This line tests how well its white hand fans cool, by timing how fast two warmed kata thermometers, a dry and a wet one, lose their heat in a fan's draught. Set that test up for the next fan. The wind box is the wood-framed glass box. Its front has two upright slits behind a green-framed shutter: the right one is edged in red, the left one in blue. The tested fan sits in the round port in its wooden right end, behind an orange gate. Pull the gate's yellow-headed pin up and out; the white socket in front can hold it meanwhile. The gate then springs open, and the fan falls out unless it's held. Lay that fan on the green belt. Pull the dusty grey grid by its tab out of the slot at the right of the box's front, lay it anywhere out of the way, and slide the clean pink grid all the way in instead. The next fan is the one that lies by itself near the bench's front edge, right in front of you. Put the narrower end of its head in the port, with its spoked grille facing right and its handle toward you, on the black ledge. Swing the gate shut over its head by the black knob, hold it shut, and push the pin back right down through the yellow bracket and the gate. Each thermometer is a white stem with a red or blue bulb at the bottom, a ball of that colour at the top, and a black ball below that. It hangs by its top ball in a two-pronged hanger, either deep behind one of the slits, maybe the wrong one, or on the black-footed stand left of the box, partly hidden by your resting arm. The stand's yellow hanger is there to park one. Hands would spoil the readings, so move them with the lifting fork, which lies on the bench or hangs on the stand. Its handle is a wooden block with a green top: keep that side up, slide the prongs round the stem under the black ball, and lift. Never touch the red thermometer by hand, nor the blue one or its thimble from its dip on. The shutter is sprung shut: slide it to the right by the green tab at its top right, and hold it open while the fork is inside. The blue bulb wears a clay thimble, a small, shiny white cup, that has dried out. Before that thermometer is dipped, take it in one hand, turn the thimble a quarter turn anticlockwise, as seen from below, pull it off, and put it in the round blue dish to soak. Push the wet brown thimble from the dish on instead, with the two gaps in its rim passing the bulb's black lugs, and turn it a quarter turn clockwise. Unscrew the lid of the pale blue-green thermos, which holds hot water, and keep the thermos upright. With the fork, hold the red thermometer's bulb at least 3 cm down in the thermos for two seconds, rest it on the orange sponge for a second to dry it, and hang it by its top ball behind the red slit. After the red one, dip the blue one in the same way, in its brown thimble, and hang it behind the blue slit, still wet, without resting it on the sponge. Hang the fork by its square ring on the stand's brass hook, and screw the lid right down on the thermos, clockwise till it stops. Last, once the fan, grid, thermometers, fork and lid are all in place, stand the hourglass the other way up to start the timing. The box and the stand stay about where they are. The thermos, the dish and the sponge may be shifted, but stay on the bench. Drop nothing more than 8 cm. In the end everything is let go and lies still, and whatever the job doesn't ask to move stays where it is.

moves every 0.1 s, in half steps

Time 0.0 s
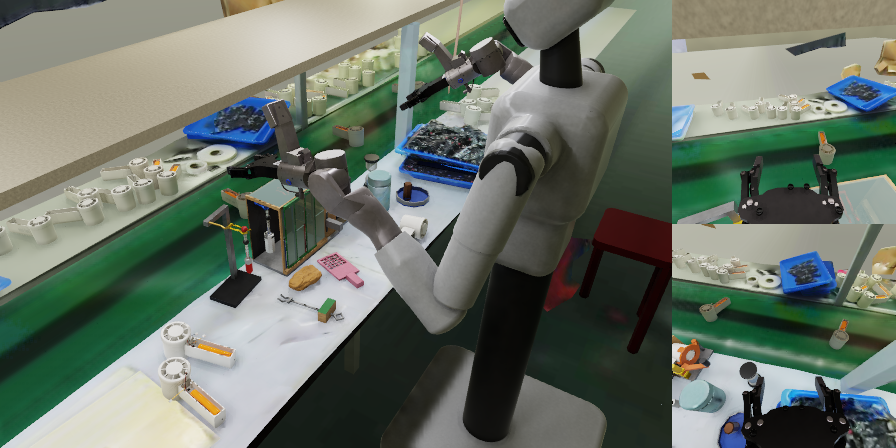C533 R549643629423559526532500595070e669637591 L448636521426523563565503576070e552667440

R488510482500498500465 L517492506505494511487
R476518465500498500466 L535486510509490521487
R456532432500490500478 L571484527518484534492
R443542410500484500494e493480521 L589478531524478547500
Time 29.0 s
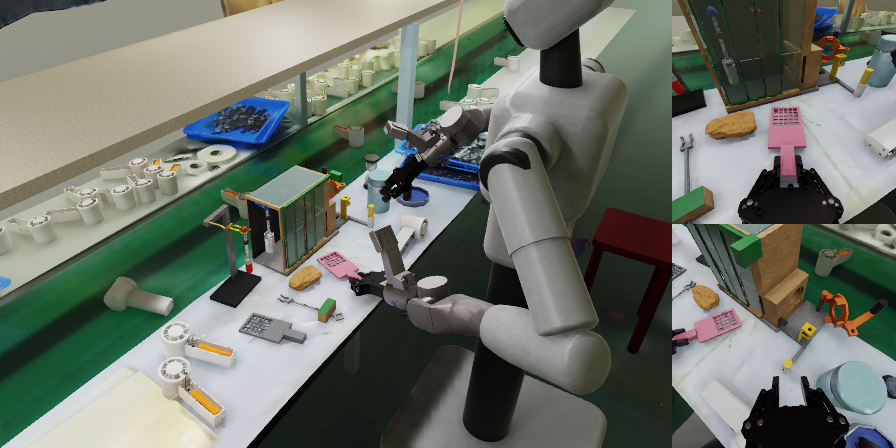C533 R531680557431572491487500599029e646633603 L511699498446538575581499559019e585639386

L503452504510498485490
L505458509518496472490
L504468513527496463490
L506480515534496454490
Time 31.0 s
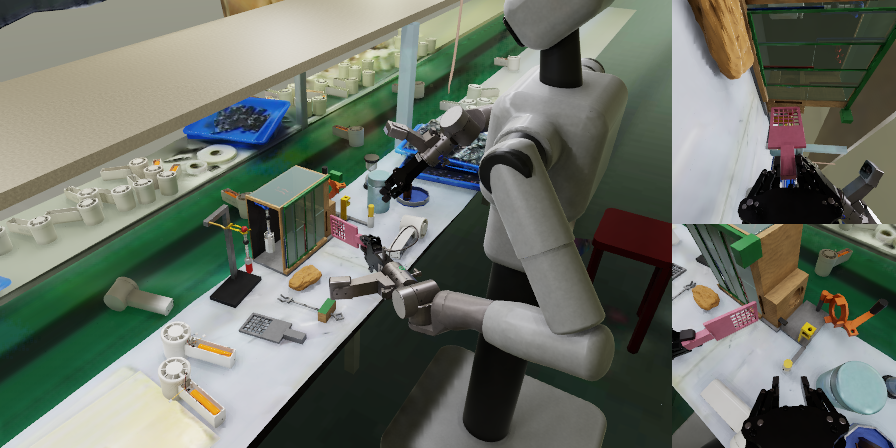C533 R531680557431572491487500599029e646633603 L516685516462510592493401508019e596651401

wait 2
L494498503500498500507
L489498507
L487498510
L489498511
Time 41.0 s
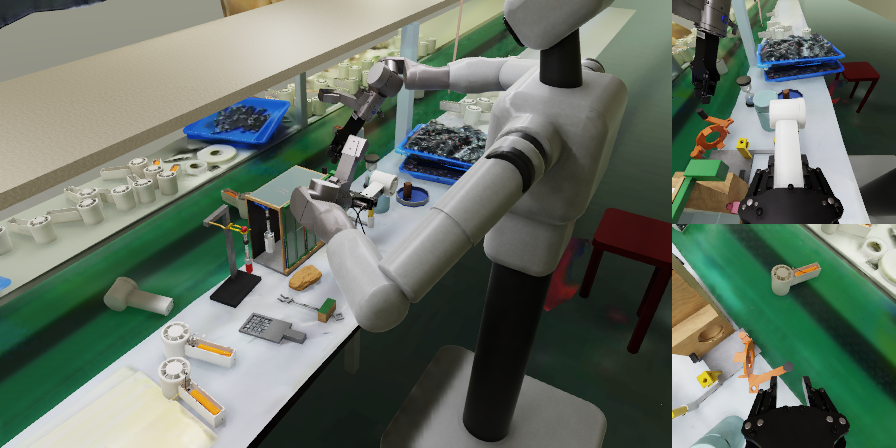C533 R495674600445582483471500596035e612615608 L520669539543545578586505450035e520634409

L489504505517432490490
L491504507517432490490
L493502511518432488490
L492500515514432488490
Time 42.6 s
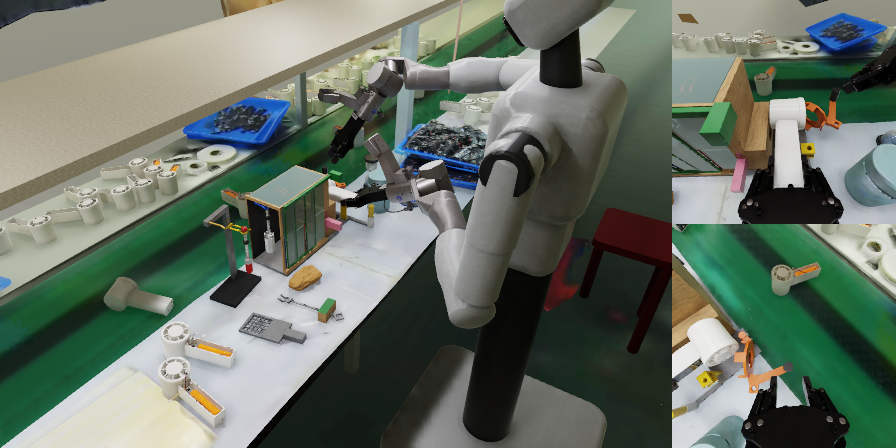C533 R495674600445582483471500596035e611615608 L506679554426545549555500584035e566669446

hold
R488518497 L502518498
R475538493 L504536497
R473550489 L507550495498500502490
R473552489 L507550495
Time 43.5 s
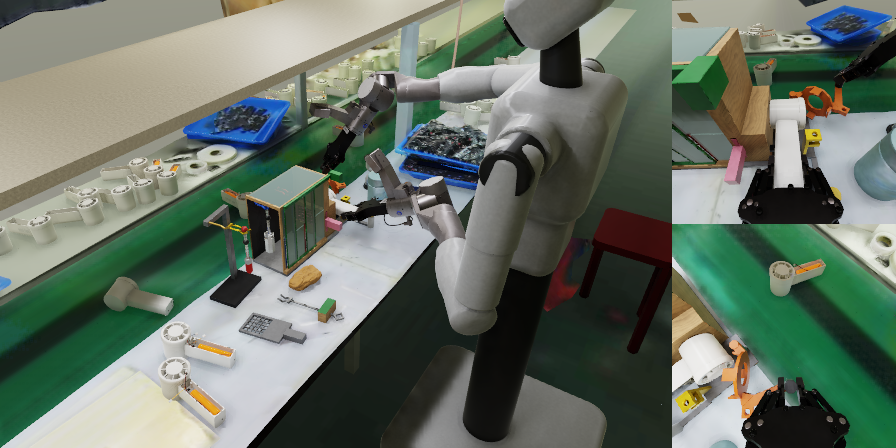C533 R489683598445582484472500596016e606618604 L506689552425545549555501583035e566669443

R500500500500500500485 L495500489
R500500500500500500485 L497500496
hold
hold
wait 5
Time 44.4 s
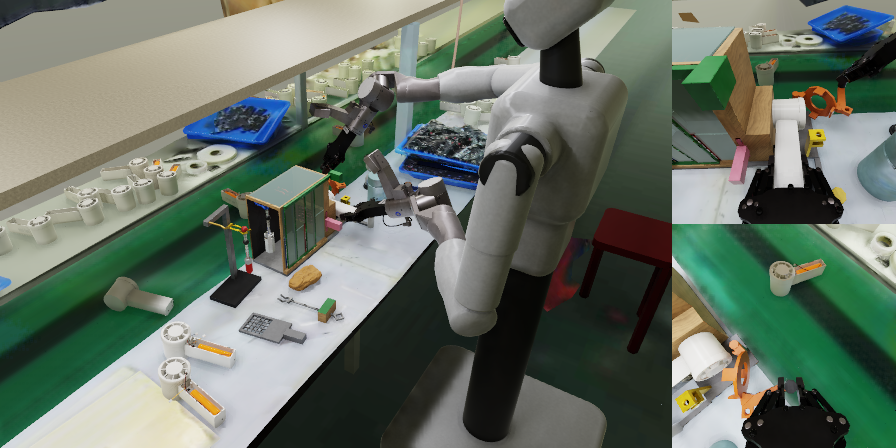C533 R489683598445582483471500596016e606619604 L506689552425545549555501584035e565669442

R517502492
R536502484
R545502477
R544502473
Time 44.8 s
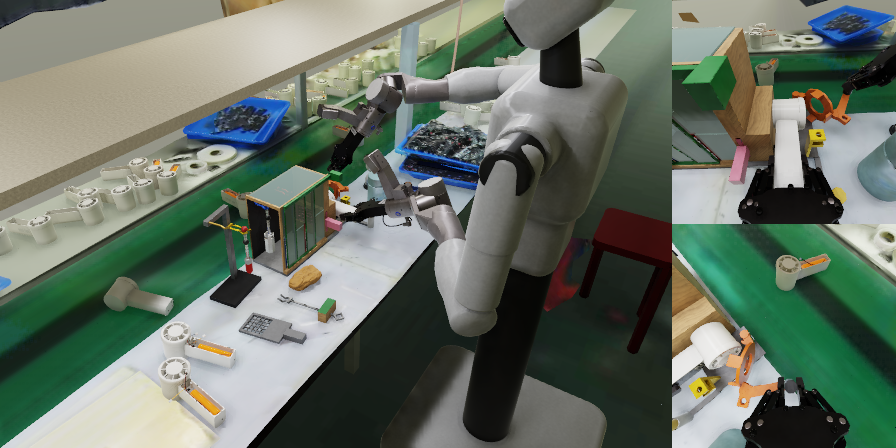C533 R496683594444582484472500596016e612620606 L506689552425545549555501584035e565669442

R540502467
R539502463
R535502460
R532502458
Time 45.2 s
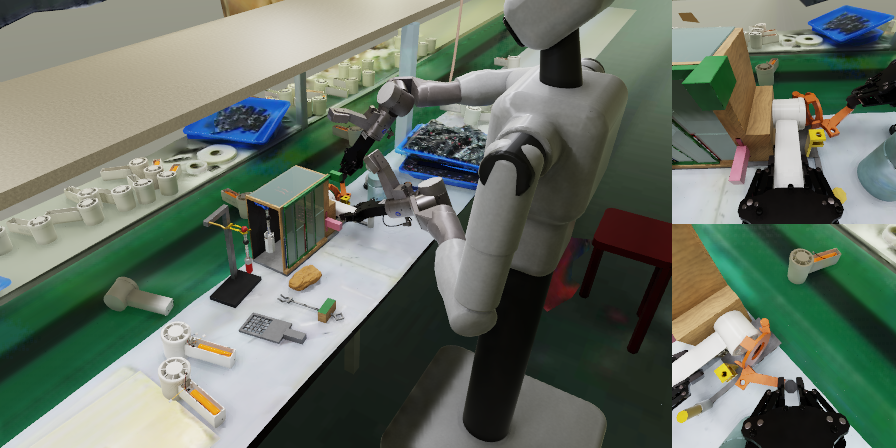C533 R503683588444582484472499596016e619622607 L506689552425545549555501584035e565669442

R523502465
R516502472
R513502477
R511502479
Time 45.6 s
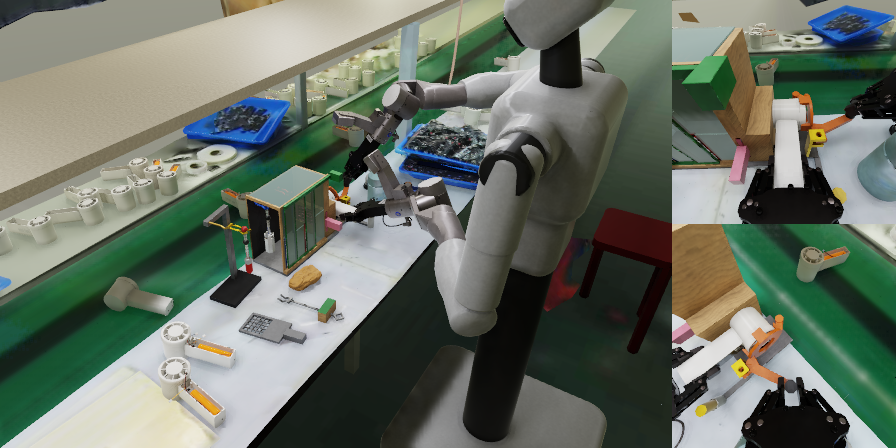C533 R505683583444581484472499596016e621623607 L506689552425545549555501584035e565669442

R508502487
R505502495
R502502496
R502502496
R502502496
R502502496
R502502496
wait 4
L500500500500500502516
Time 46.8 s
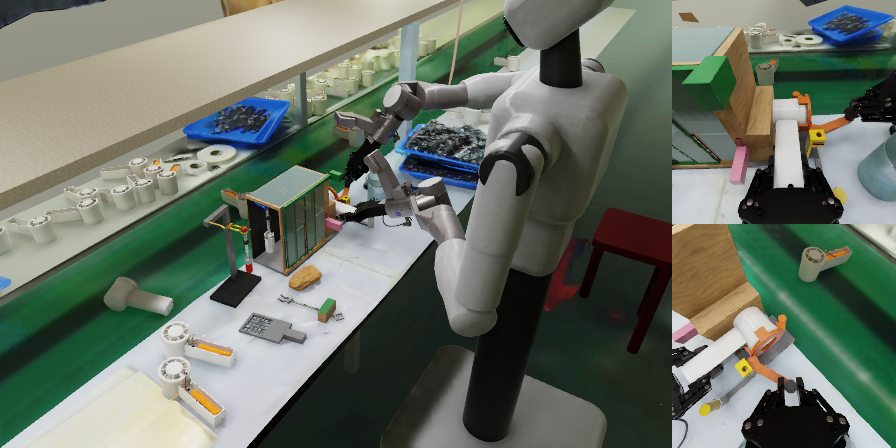C533 R506683582444581484472499596016e621624607 L506689552425545549555501584035e565669442

L500500500500500502516
L502500500500500500513
hold
hold
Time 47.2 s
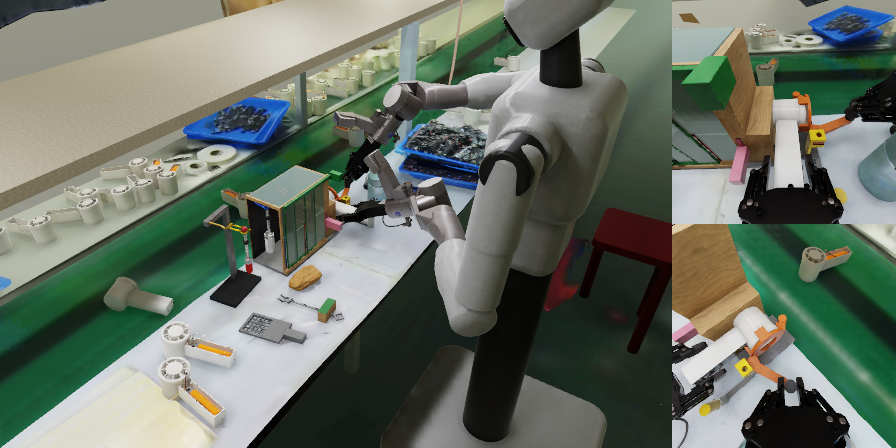C533 R506683582444581484472499596016e621624607 L506689552425544549555501584049e565669442

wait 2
L513484492
L526466483
L533452476500510500500
L534448468500518500500
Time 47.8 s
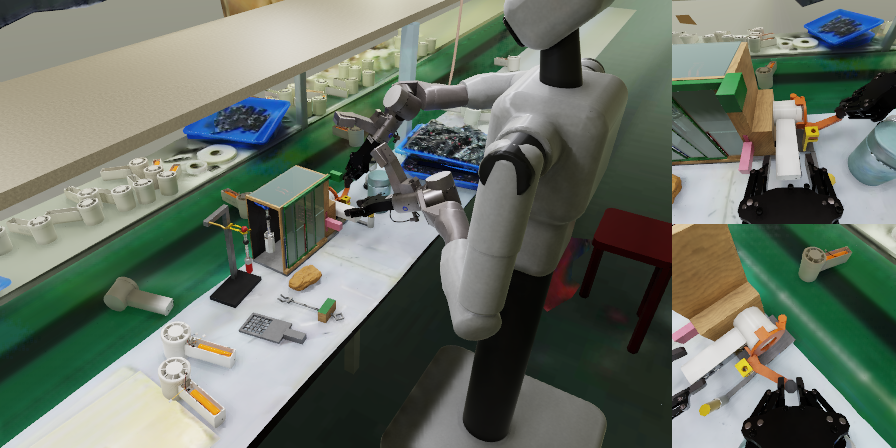C533 R506683582444581484472500596016e621624607 L511681548427545552558501581049e566669437

L527450463498532498483
L523456463499542496483
L516472472496528498489
L521494491494514497500
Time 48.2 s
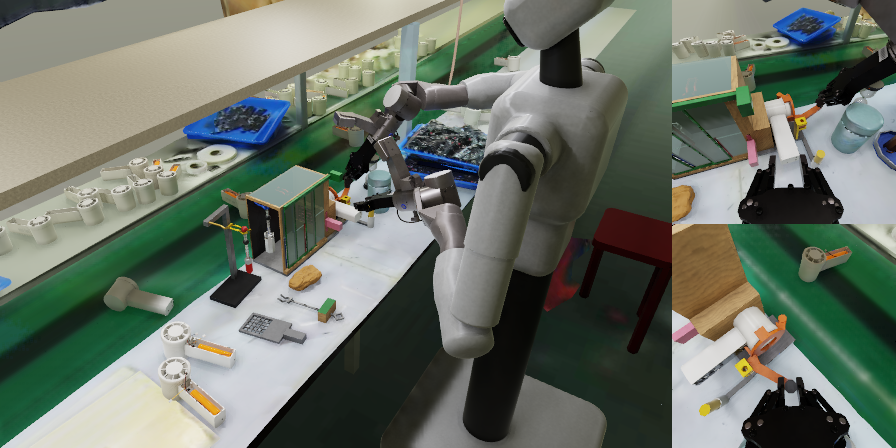C533 R506683582444581484472500596016e621624607 L516675542442548565575500566032e561666424

L539524527498508498500
L550542549502506500500e519510527
L548546552502506502500
L539540543504504502500
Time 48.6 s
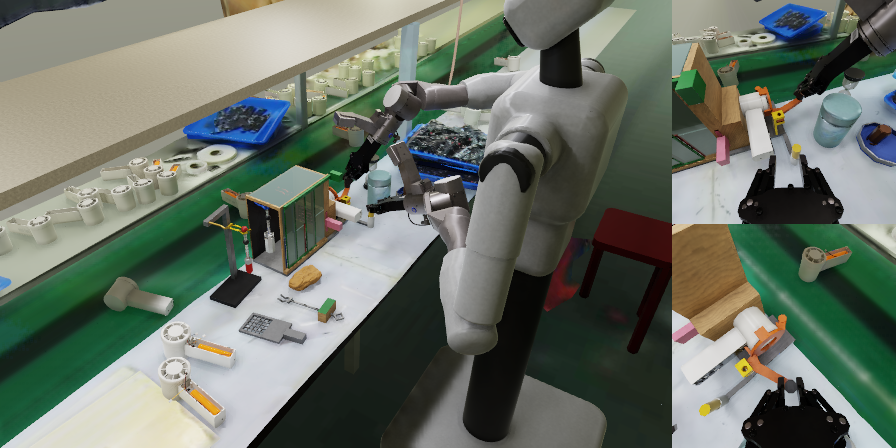C533 R506683582444581484472500596016e621624607 L525682550444547568577500564032e563667428

L521522523
L507508509
L498498504
hold
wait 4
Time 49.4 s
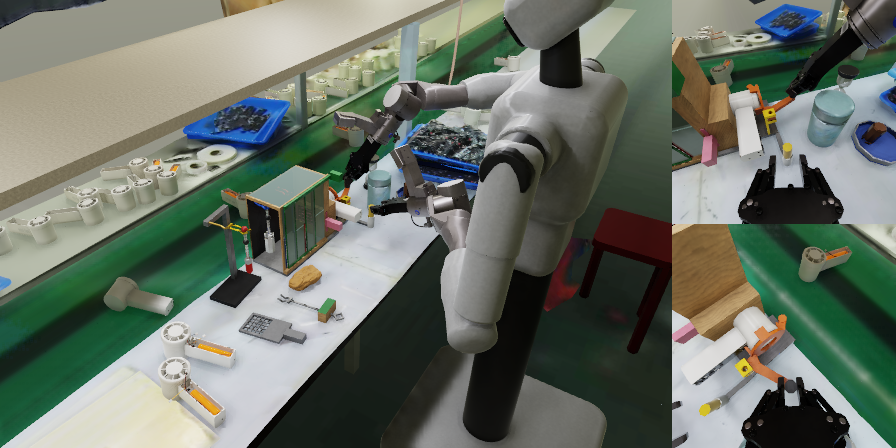C533 R506683582444581484472500596016e621624607 L527684552444547569578500563032e563668430

hold
L490512513
L481524524
L472530529
L470530529
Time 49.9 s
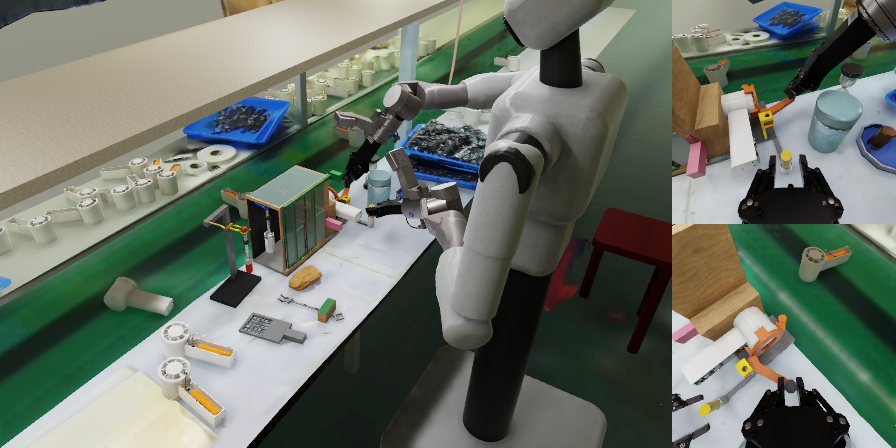C533 R506683582444581484472500596016e621624607 L523688557445546569578500563032e562668433

L482516516498500500468
L492504503498500500468
L498500500500500500481
L498500500500500500486
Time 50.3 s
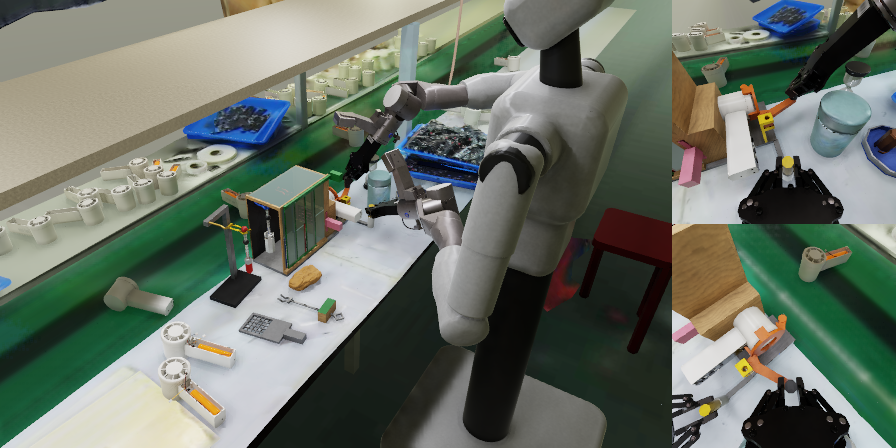C533 R506683582444581484472500596016e621624607 L522690559445547569578500563014e561668434

L498500500500500500486
L498500500500500500486
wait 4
L500478500
L500454500
L494426503
L487414506
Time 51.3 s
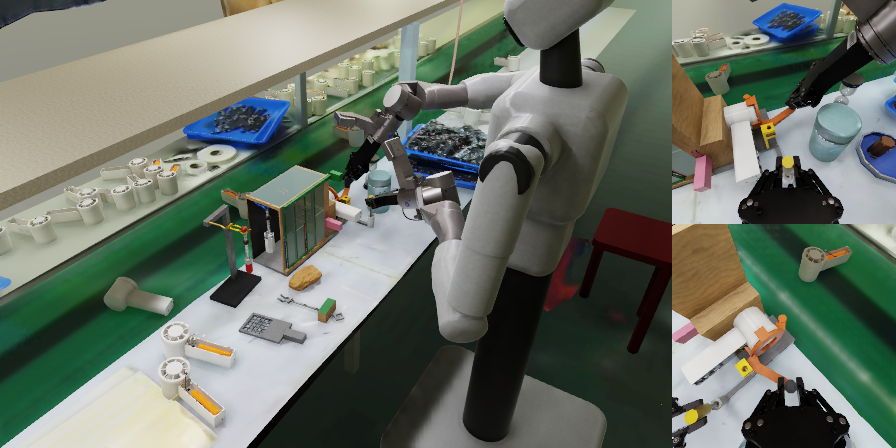C533 R506683582444581484472500596016e621624607 L521681559445548569578501562014e560668437

L461424519
L437442532
L427460535
L427470533
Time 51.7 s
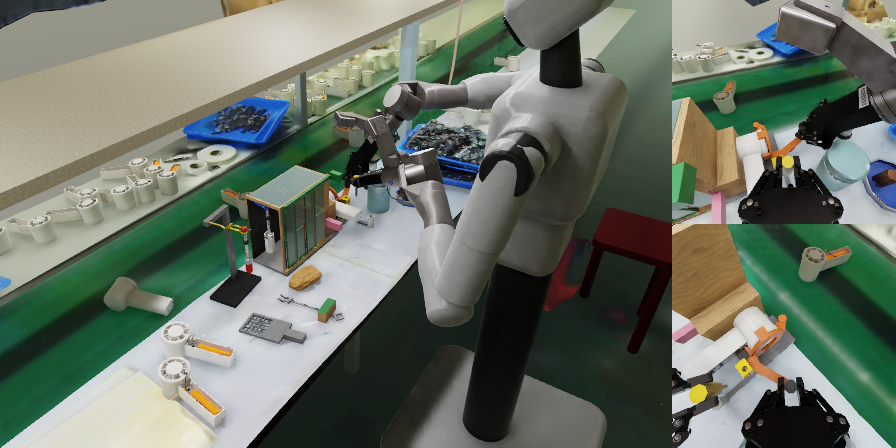C533 R506683582444581484472500596016e621624607 L510670565445547569578500562015e555668445

L451496522
L470514510
L490518503
L494508497
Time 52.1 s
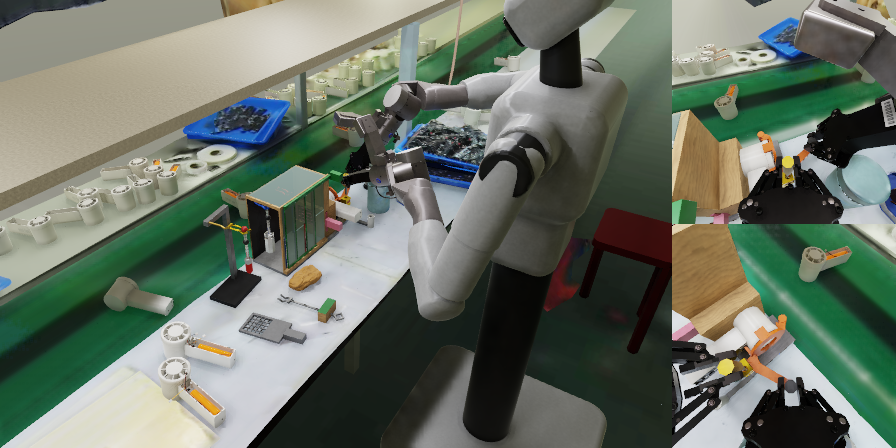C533 R506683582444581484472500596016e621624607 L505671568445547569578500563015e552667448

hold
hold
L500504498500500500506
L502506498
L502512498
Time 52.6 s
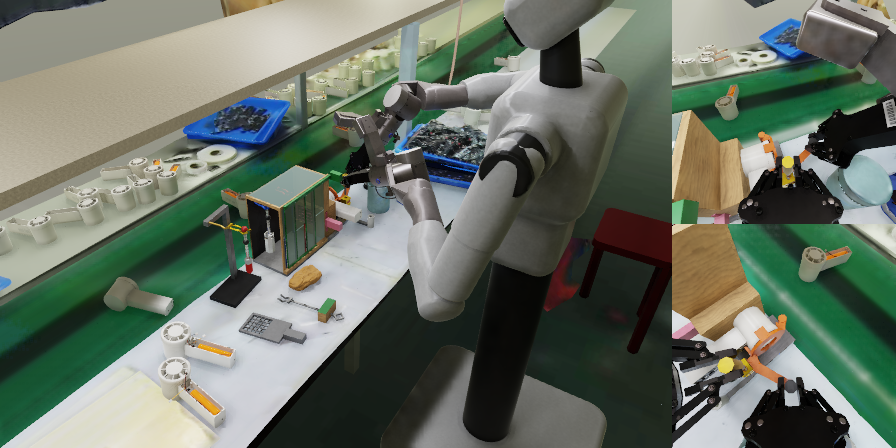C533 R506683582444581484472500596016e621624607 L504671567445546569578500563015e552667448

L504516499
L504520499
L504520499
L502524498e489498489
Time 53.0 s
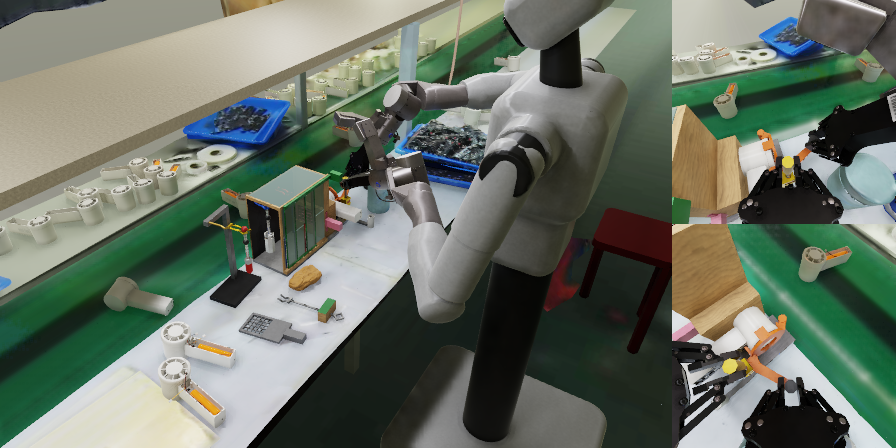C533 R506683582444581484472500596016e621624607 L505674568445546569578499563015e552667446

L502524498e489498489
L500524498
L502522500
L502524498
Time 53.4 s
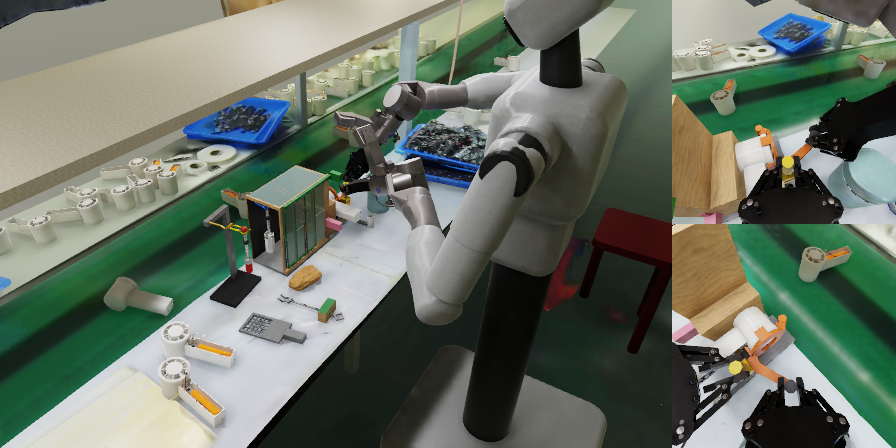C533 R506683582444581484472500596016e621624607 L505678568445546569578500562015e550666445

L500524498
L500518498
L502510498
L502506498
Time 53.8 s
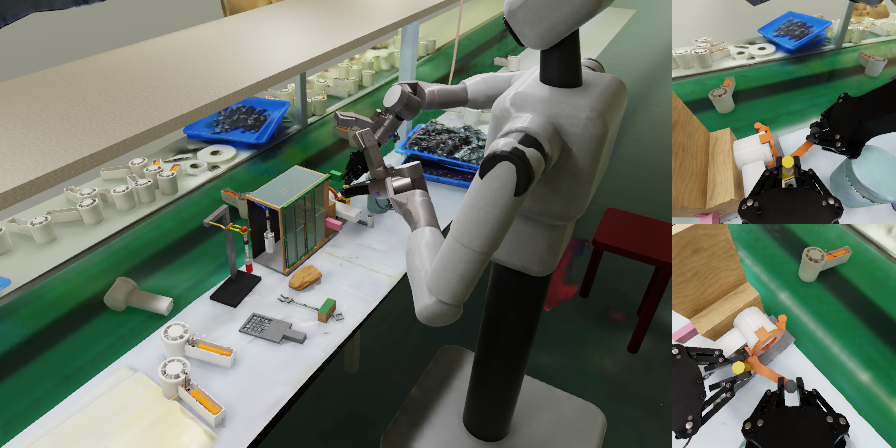C533 R506683582444581484472500596016e621624607 L505680568445546569578500562015e550666445

L500506498
L500506498
L502506498
L502506498
L500506498
L500506498
L502506498
L502506498
L500506498
L500506498
L502506498500500500518
L502506498500500500518
L502506496500500500512
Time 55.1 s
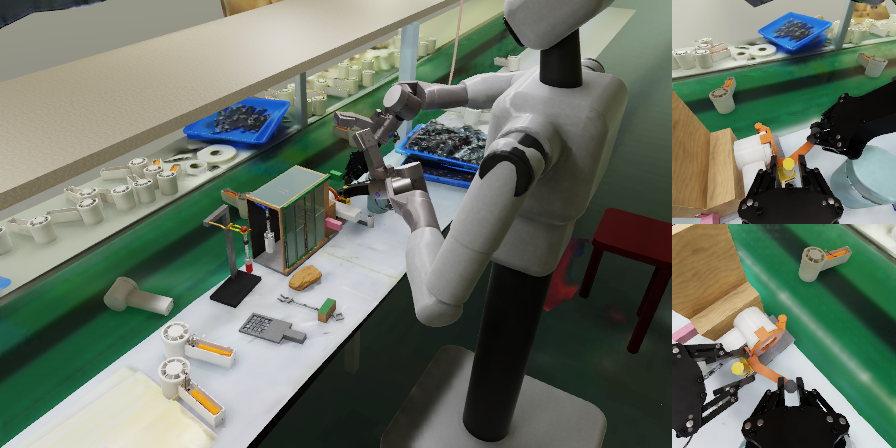C533 R506683582444581484472500596016e621624607 L504680568444546569578500563030e550666444

L502506498
L504506499
L504504499
L504504499
L504504499
L504504499
L504504499
hold
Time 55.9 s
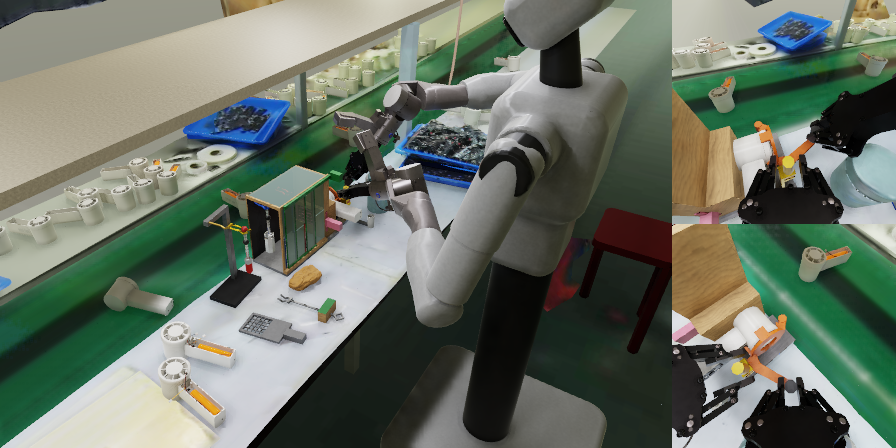C533 R506683582444581484472500596016e621624607 L505681567445546569578500562031e551666444

hold
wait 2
R500500500500500500517 L510488487
R500500500500500500517 L519474474
R500500500500500500514 L544466467502508500500
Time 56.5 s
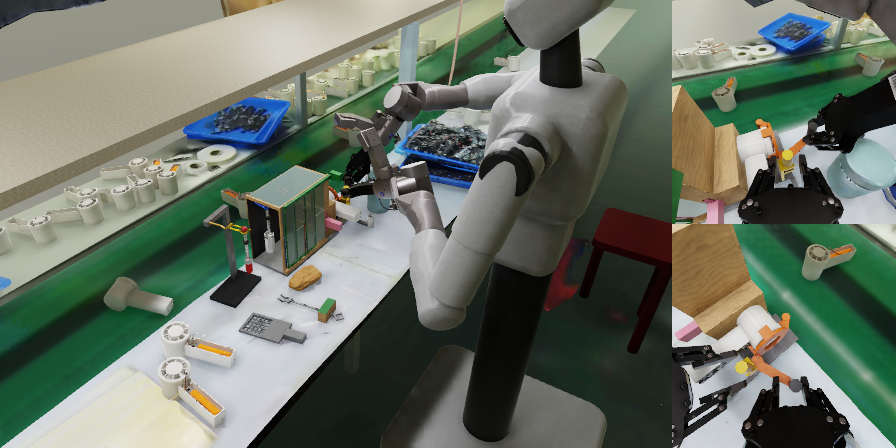C533 R506684581445582483471501596029e621624607 L507678565445546569578500562031e552667442

R495496507 L563462466506518503500
R507478511 L585478478512534503539
R520462515 L600492492517546506539
R529432514502510500500e531474514 L576514501515542508526
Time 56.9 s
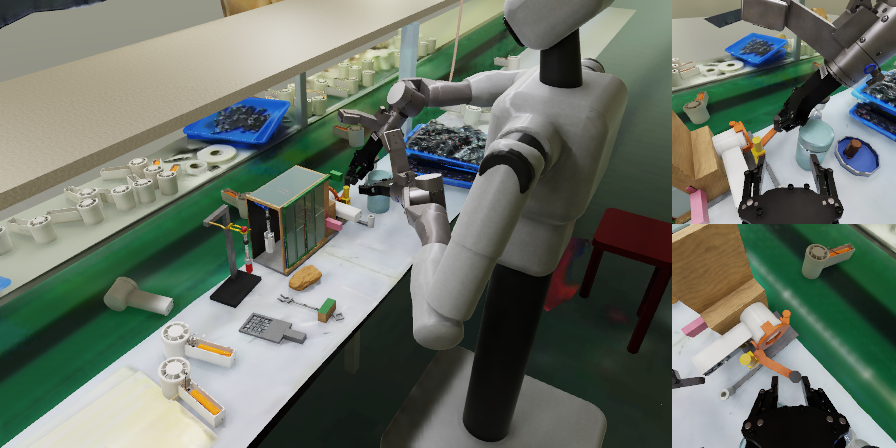C533 R510680581446582483473502596032e624622608 L525673561464536586592497540065e548663427

R535414506502520500500e531478512 L551528508515532508508
R531418498504518497538 L524552521519528508500
R531434494505512491538 L512576530523530509500
R537470493504510480525 L497578524519524510500
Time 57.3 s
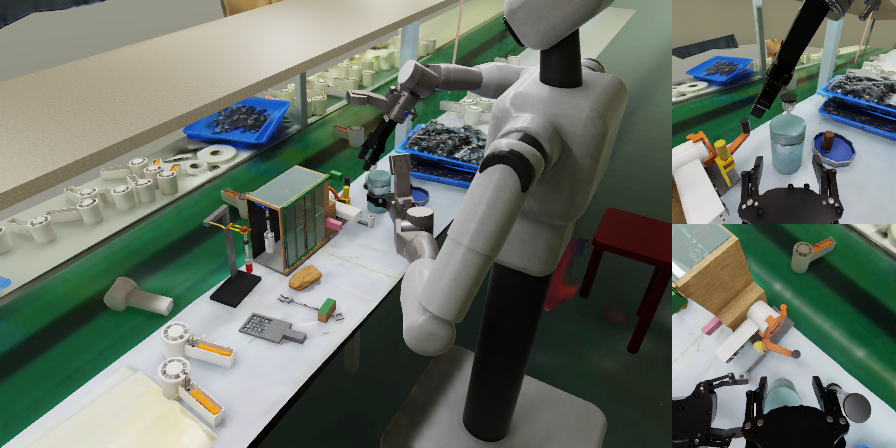C533 R519667580451587490484502599066e626619610 L532682566482518597598498518069e543660422

R547496496505510474507e482428518 L492566519513516508500
R547510508509512475500 L492534513506508503500
R540510515510518483500 L495512505
R521506509505512493500 L498496504e508504503
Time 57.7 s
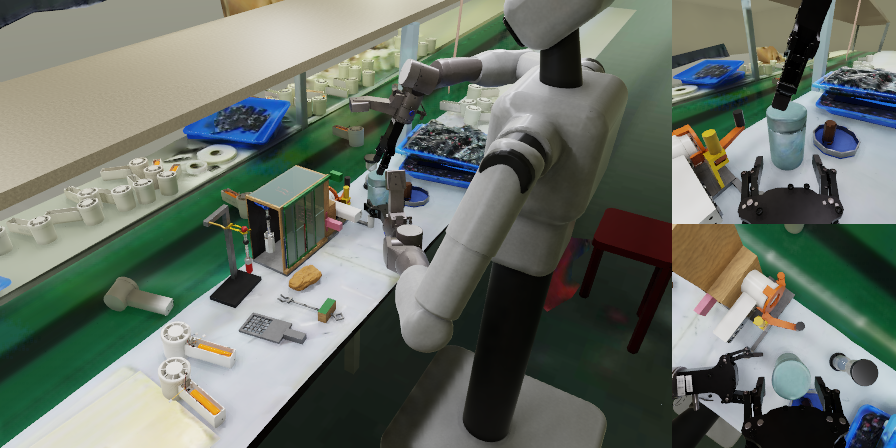C533 R528670579465594496493501600069e624611612 L531689568487514598599500513069e542660424

R505498507e500480504 L500496502e508504501
R497494510e500484502
R497494510
R495496507
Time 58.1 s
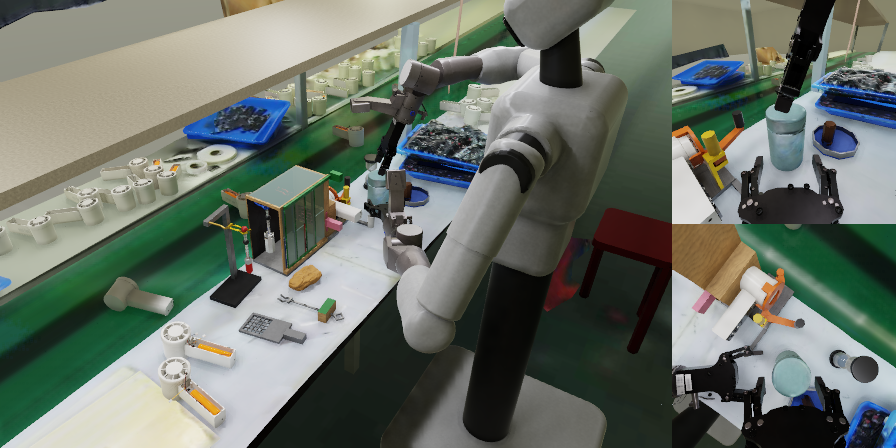C533 R529670579466594497494501600069e624608612 L531688568488514598599500513069e543661424

R495496507
R495496507
R495496507
R495496507
R497496508
R497496506
R498498504
R498498504
R500498504
R500498504
R500498504
R500498504
R500498504
hold
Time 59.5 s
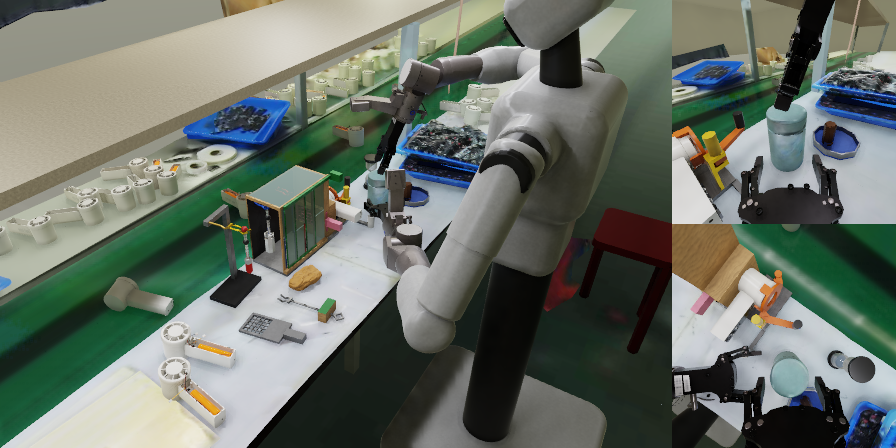C533 R528669580466594498494500600069e624609612 L531688568488514598599500513069e543661425

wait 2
R500518502 L497506522
R500538504 L494512546
R504544500 L491510553
R504538499e498490502 L492510551
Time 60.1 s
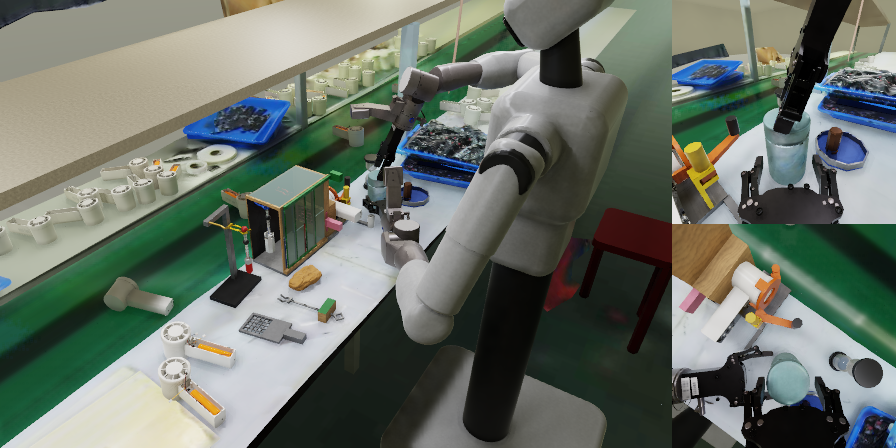C533 R528676580465594498494500600069e624611612 L530690576487514598599499513069e544663432

R502534498e496482503 L492508547
R501530506 L492506545
R500518502502500498460 L497504528500500502460
R502508498500500498460 L499502510500500502460
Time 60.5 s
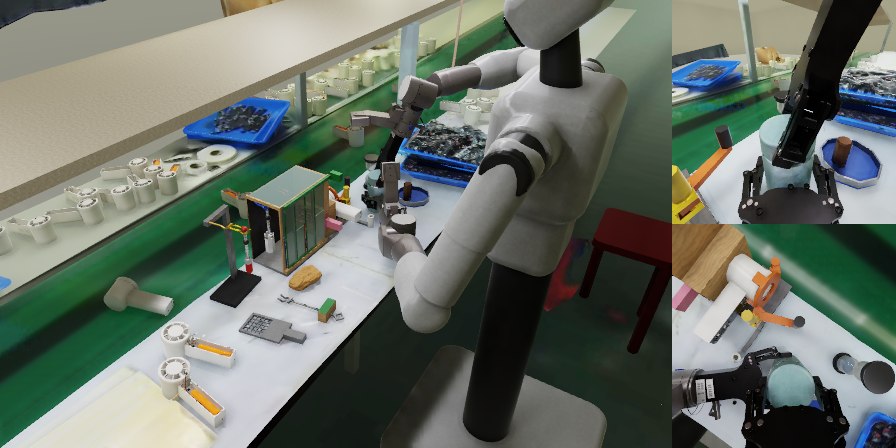C533 R528680580465594499495499600063e624609612 L529691583487514598599500513065e544664439

R502504498500500500460 L500502502500500502460
R502504498500500500460 L500502500500500502460
R502504498500500500460 L500502500500500500460
R502504498
R502504498
R502504498
R502504498
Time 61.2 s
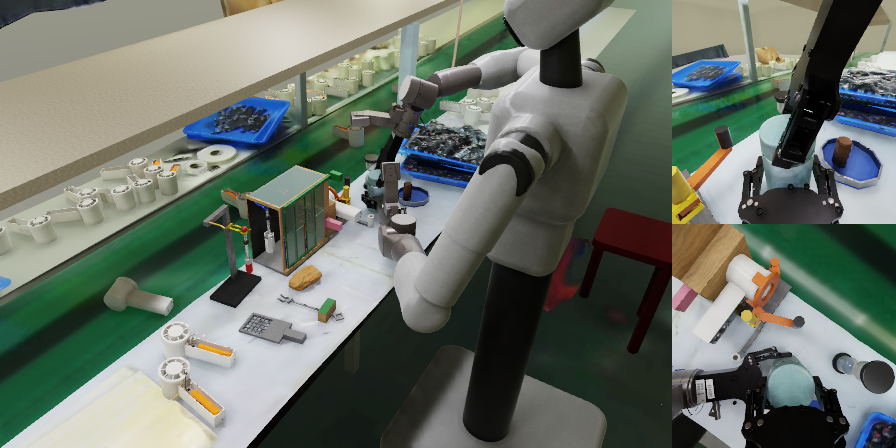C533 R528680580465594499495499600063e624609612 L529691583487514598599500513065e544664439

R502504498
R502504498
R502504498
R502504498
R502504498
hold
R502504498
R502504498
R502504498
R502504498498492498490
R502504498498486498490
R502504498500478498490
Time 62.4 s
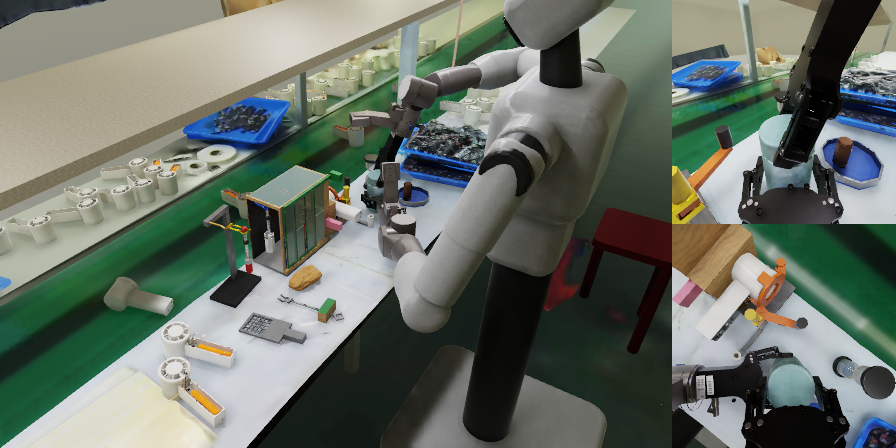C533 R528680580465594496487499599063e624608612 L529691583487514598599500513065e544664439

R504502499500470498490e500470504
R504502499498466498490e497458506
R504502500500466498490
R504502500500468498490
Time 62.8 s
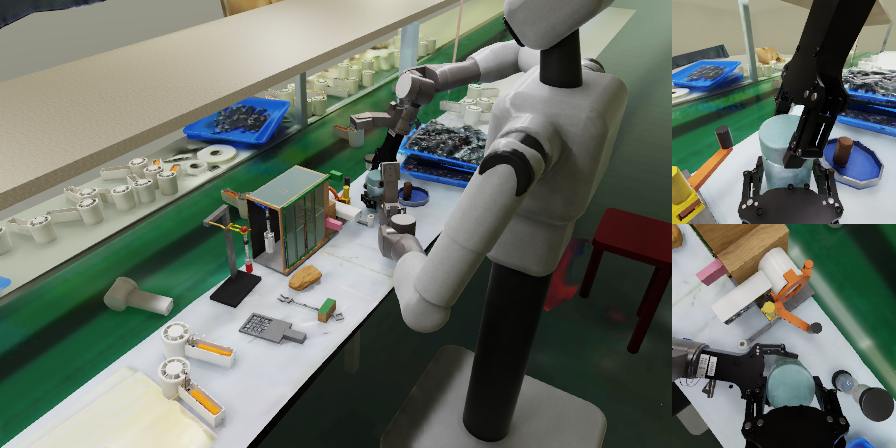C533 R528680580466593488466500594063e624603613 L529691583487514598599500513065e543664439

R504502499500468498490
R504502500502468498490
R504502500502466498490e484460498
R502502500500466498490e482464498
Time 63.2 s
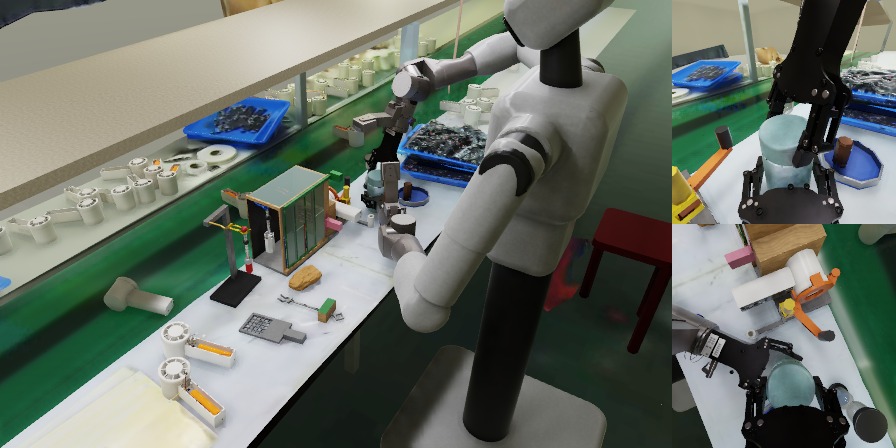C533 R528680580471594480442499581063e622596613 L529691583487514598599500513065e543664439

R502500500500466498490
R502500500502468498490
R502500500502468498490
R502500500500468498490
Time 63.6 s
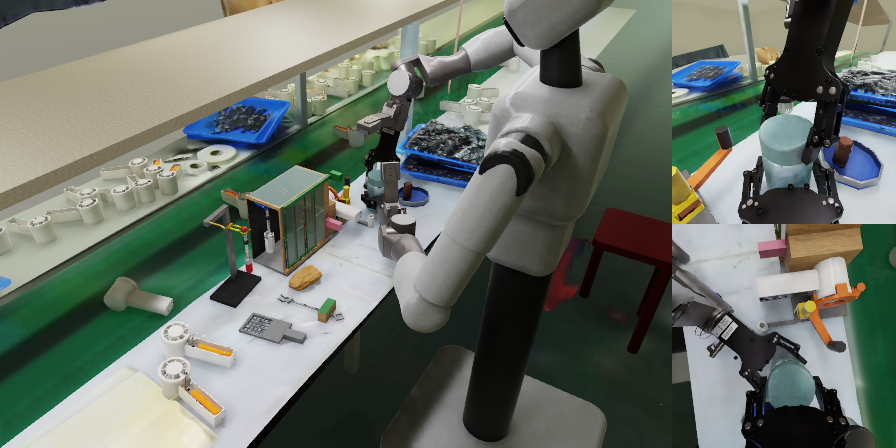C533 R529680579477594474423499564063e619592612 L529691583487514598599500513065e543664439

R502500500500468498490
R502500502500466500490
R500500502500466500490
R500500502502468498490
